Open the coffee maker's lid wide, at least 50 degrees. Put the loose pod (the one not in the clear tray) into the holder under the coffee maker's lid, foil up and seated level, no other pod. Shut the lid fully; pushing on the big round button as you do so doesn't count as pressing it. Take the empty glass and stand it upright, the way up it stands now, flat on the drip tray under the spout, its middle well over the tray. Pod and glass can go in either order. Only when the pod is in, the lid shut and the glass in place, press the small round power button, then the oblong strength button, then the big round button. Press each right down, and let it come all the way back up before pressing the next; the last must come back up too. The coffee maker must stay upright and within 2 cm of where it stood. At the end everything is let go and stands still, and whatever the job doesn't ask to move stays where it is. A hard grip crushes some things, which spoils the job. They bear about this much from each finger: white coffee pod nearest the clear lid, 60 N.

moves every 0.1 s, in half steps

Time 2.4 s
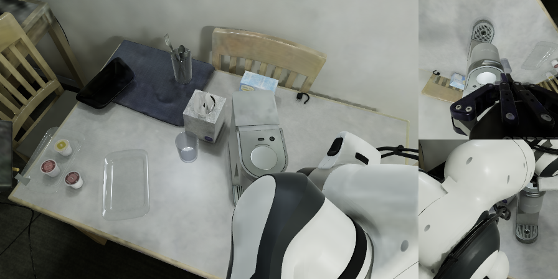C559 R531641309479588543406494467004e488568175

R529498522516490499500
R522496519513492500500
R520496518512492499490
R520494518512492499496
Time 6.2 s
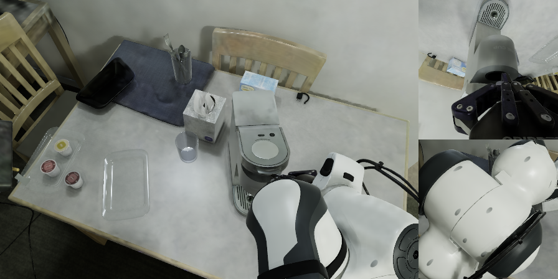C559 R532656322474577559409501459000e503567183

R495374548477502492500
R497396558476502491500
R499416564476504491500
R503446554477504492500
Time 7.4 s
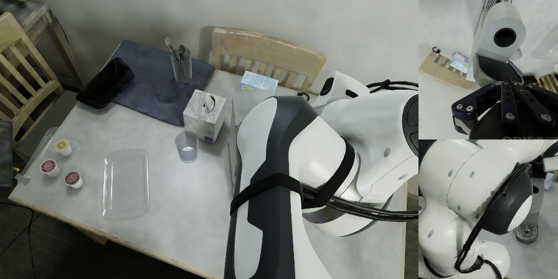C559 R531636335479585548409500459000e498562196

R500498496
R502500496
R502502496
R502504496
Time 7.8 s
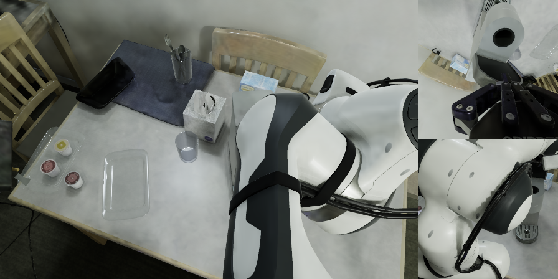C559 R531635335479586547408500460000e498562196

R502504496
R502504496
R502504496
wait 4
R504502482
R510504465
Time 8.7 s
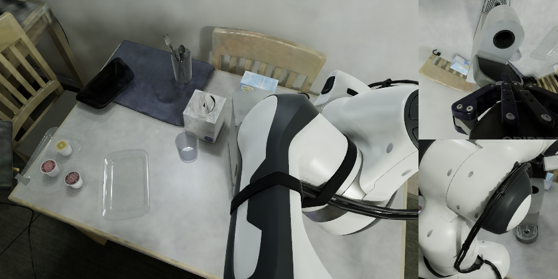C559 R532636334479586547408499460000e497562195

R515506439501500498500
R515506416
R494502422504500491514
R473500435506498487510
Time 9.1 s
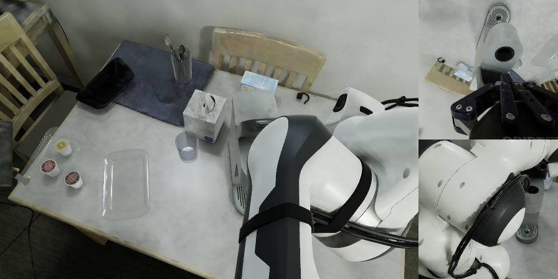C559 R536638325483588545408501461007e495563190

R435498459506498483521
R411500478505498480512
R412502490504500482512
R409506497503500484514
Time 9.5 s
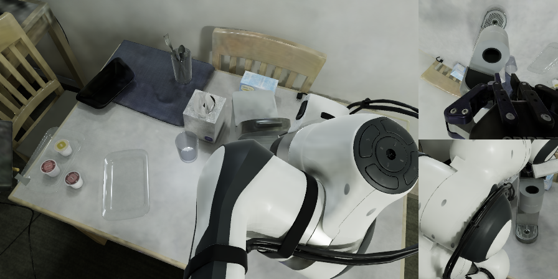C559 R525638322490590543409509459024e490565183

R411510501504500486512
R409512502504500486511
R436508501505502489500
R436512501505502489510
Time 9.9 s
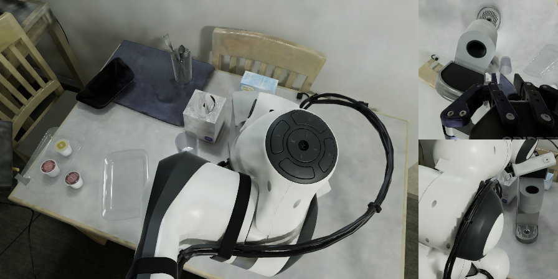C559 R512640323495591541411515458036e487565181

R433514502505500489511
R419518504505500489509
R437512504506500492500
R435516507506500492510
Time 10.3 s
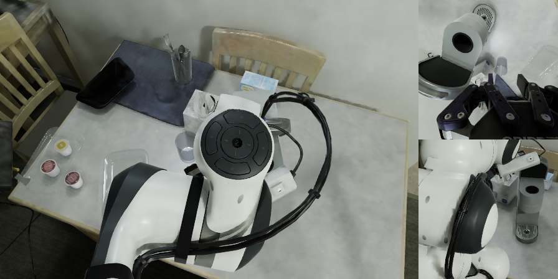C559 R503643324499592540412518457046e484565181

R431520510508500493510
R421526514507500490508
R437520513508500493500
R435526516507498494510
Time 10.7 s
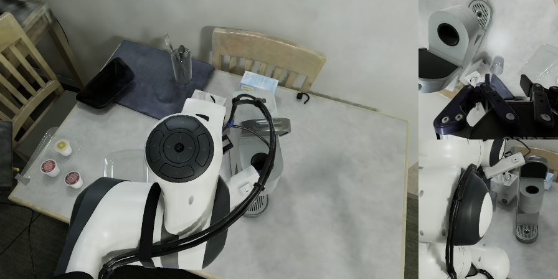C559 R492647325504591540413523456057e482565182

R431530521506496496510
R420538525506496496508
R434530522507496499500
R432532523507496499509
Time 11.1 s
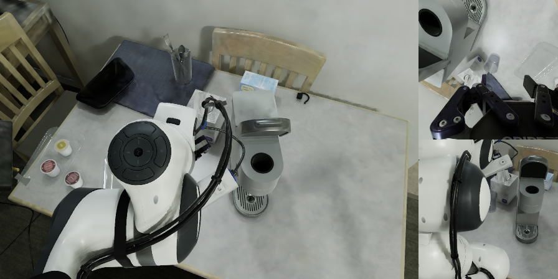C559 R482652327506591541415526454068e480564186

R429534524507496499509
R418538526509494500507
R433530522508494502500
R431532521507494503500
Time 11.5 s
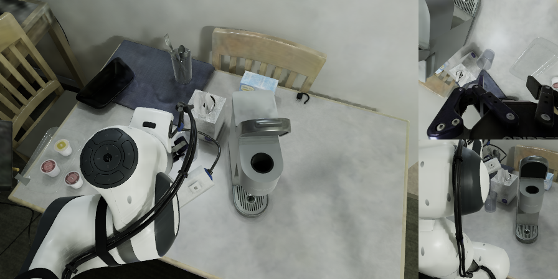C559 R472657330506590542417528452076e479562191

R428534522506494505500
R417538523506492505500
R433530520506494505500
R429532520506492505500
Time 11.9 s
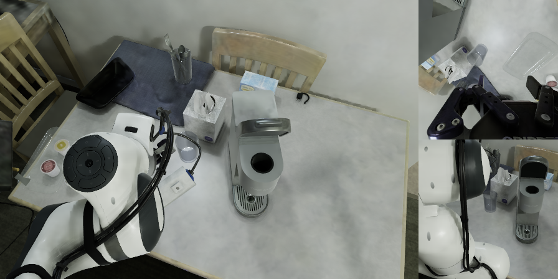C559 R463662331504590543418527450075e478561196

R425530523506492507500
R413534526505490509500
R430524523506492507500
R425526523505492509500
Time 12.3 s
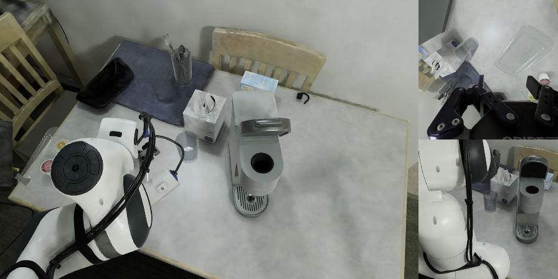C559 R453668333500590543420526446075e477559204

R420528525504490511500
R409532526505488513500
R425522523504492511500
R424526522503492512500
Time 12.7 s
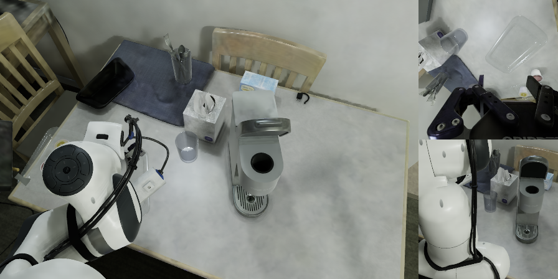C559 R443673335495590543423524441075e477559212

R418526524503490512500
R407530525502488514500
R425522523503492512500
R423526524502492514500
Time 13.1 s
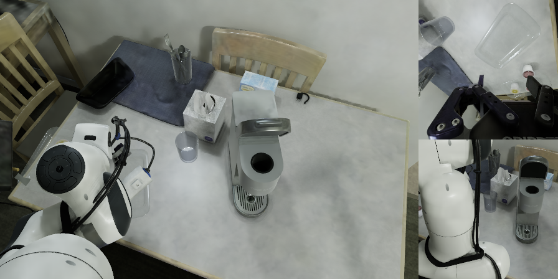C559 R432678336489590542425520437075e476559221

R419528526502490514500
R407532525501488516500
R425524523502490514500
R425528525500490513500
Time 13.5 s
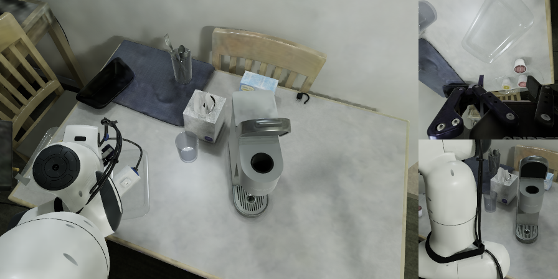C559 R422683338482590541428516433075e475561230

R425532529500488513500
R415538531502484514500
R432528528503488512500
R434536529503486512500
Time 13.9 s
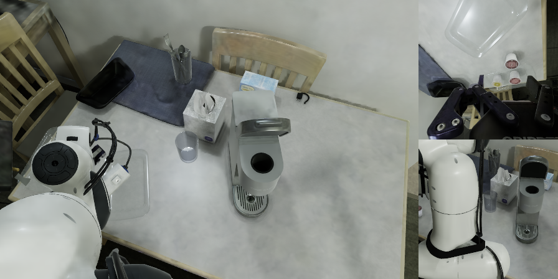C559 R411689340475589538431511428075e472564240

R434542533501486512500
R429550538502484514500
R446538535502490510500
R450546536503488512500
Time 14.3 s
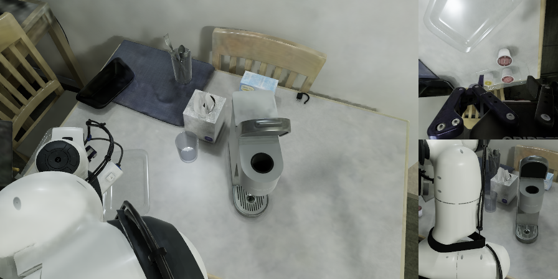C559 R402695342468588534436506423075e472568251

R447554537502488514500
R440562538501484516500
R455550534501490512500
R458558538502490510500
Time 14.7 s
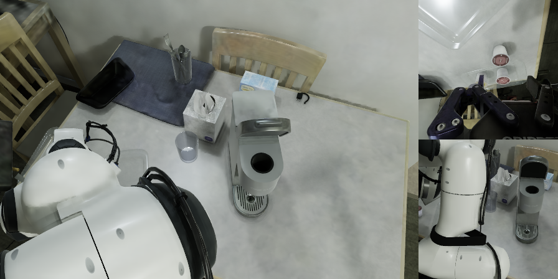C559 R395704345461587530441501420075e473575262

R459560536505492509500
R460560534505490509500
R468546527506492507500
R473542525506494505500
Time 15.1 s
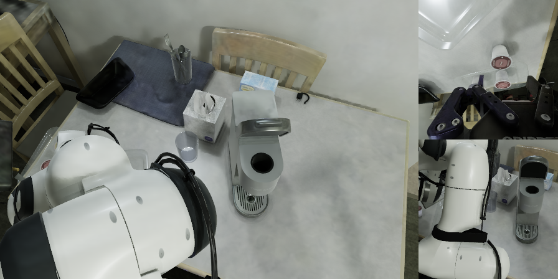C559 R391712348457586527443498418075e473583271

R478536523507496503500
R481532522508496502500
R483530518507498499500
R485526517508498497500
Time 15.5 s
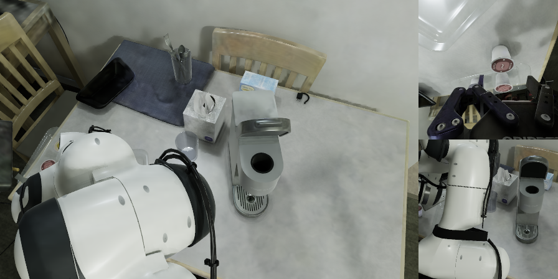C559 R388717349455585527443496418075e473588276

R490522517508498497500
R492520516510498498500
R495520515508498497500
R497520516508498497500
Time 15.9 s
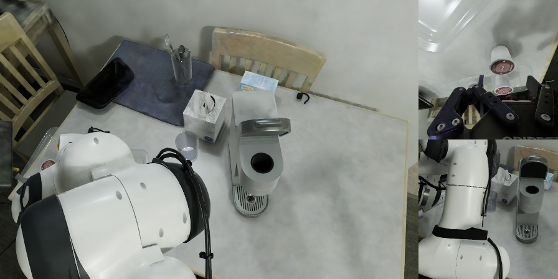C559 R386719350455585526443496418075e472590277

R497518516509498495500
R498514514509498495500
R500508513511498496500
R502504510511498496500
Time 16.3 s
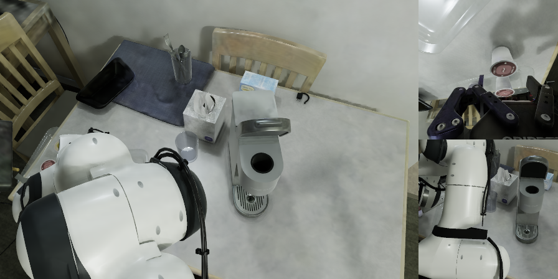C559 R386721351455585527443496418075e471592278

R504502511508498497500
R505502509508496497500
R505502509508496497500
R506502507508498497500
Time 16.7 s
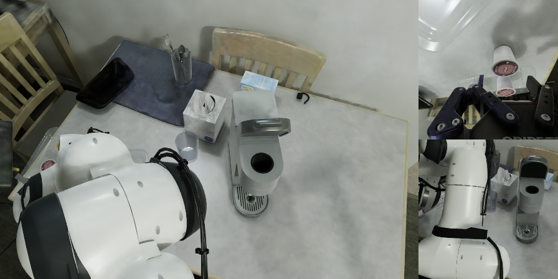C559 R386721352455585528444498417075e470592278

R503504504
hold
hold
hold
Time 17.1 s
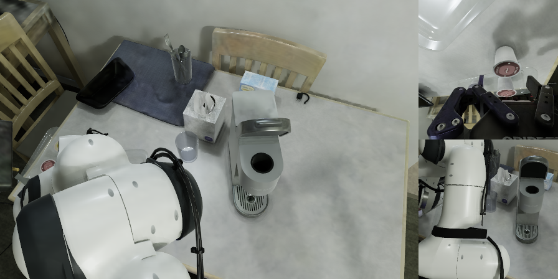C559 R386722352456585530444500417075e469592278

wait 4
R502506496
R503514495
R503520493
R504524491
R504524491
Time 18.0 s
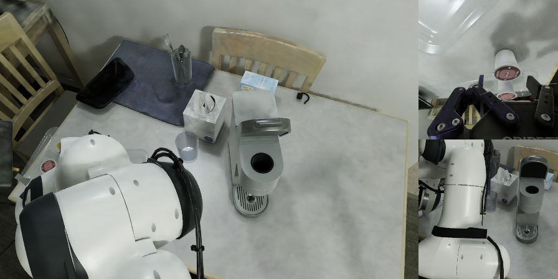C559 R386724351456585530444500417075e469593279

R502524490
R502522490
R502516492
R501510494
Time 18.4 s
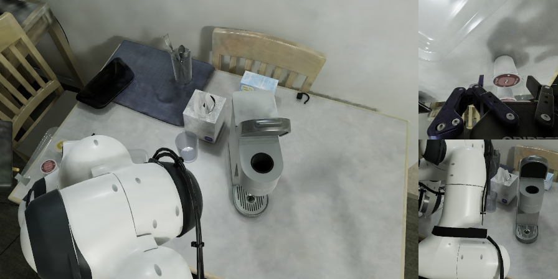C559 R387726351456585530444500417075e469595280

R502504496
hold
hold
hold
R501500498498500499460
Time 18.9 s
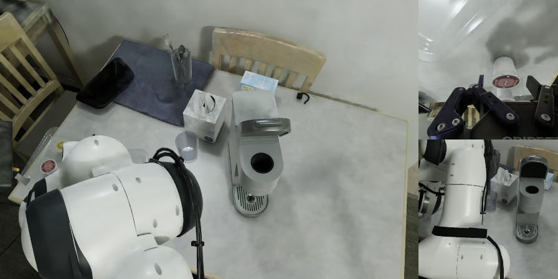C559 R387727350456585530444500417074e469595281

R501500498498500499460
R500500500498500499460
R500500500498500499460
R500500500498500499460
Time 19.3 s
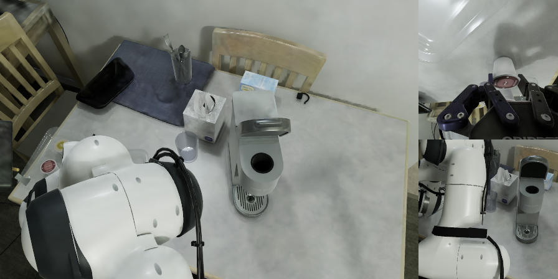C559 R387727350456585530444500417047e469595281

R498500499498500499460
R498500499498500499460
R498500499498500499460
hold
hold
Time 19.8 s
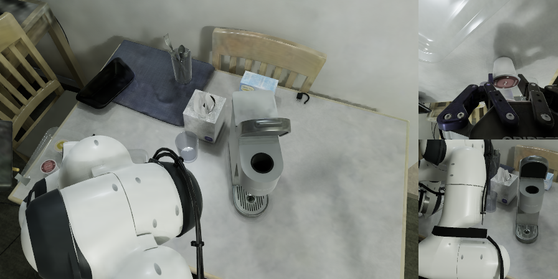C559 R387727350456585530444500417047e469595281

hold
hold
R511484496
R520468496
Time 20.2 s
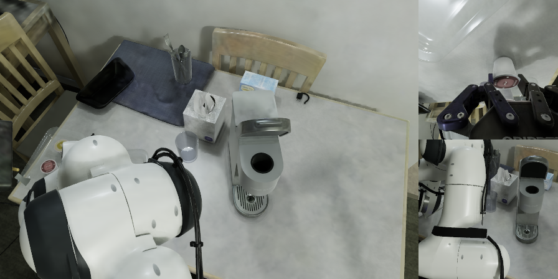C559 R387727350456585529445500417047e469594280

R543434493500504500490
R564404490500506500490
R585378482501516498490
R600364474500524496490
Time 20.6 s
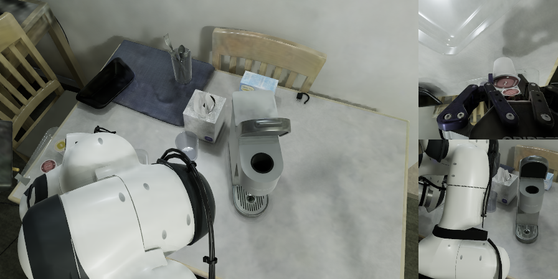C559 R394716352457585531441501419047e474587274

R612364464498532495490
R617368457499536493490
R625376454499538493490
R632382453497538492490
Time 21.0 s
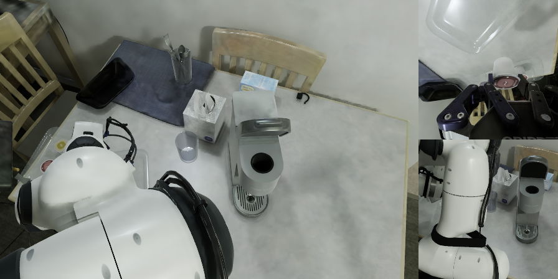C559 R409698350465586537429501430047e477572257

R638392454497538492490
R644398457498538490490
R647406458501536489490
R649412459501530487490
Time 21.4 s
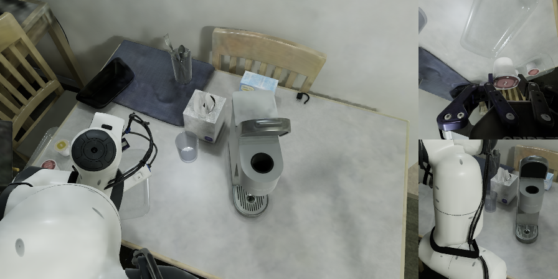C559 R427683347474587541416500445047e476562236

R634422463503524488490
R620430465505520489490
R611440470504516491490
R583460477503510493490
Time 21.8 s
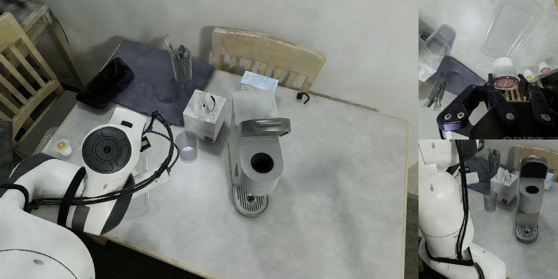C559 R443673343481588543411503455047e469560218

R581464478503510495490
R581464478504510495490
R590462478504510495490
R571470480504506495490
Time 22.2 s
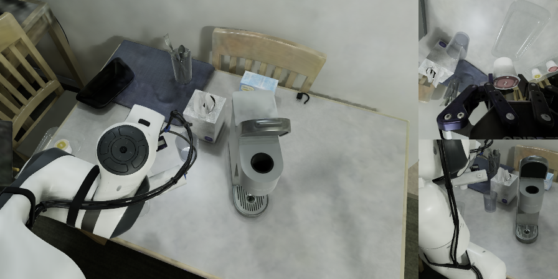C559 R454667341484588544408504460047e467560209

R572468478504506497490
R575466475505506498490
R587462474505506498490
R570472477505504498490
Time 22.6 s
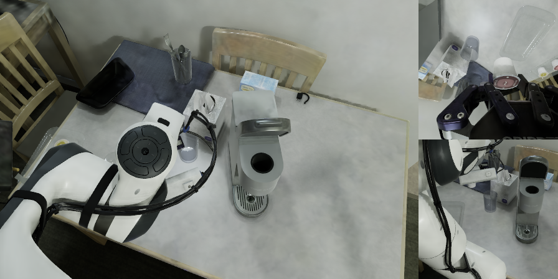C559 R465662339486588546407504464047e466561202

R571472476505504498490
R574472475504504500490
R586468472506504501490
R572476478504504500490
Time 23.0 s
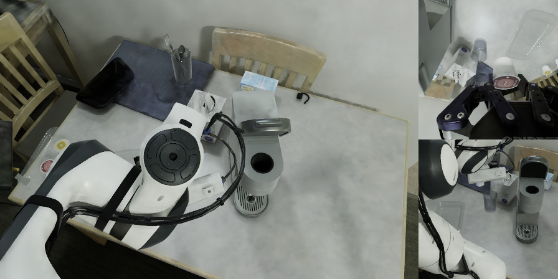C559 R474657336486587547406502467047e465563196

R575478477507502499490
R578478475507502499490
R592476472506504501490
R576482478
